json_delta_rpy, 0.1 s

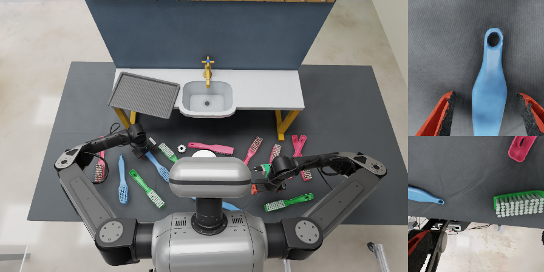R 185 -247 145, -14 3 -99, 8 -100 -4, 97. L 407 277 12, -1 -1 -100, 66 -75 0, 54. Camera -17 24 1172, 41 -2 -91, -2 -100 1

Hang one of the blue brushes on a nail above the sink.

{"left": {"position": {"x": -0.5, "y": -0.1, "z": 2.0}, "grip": 0.54}}
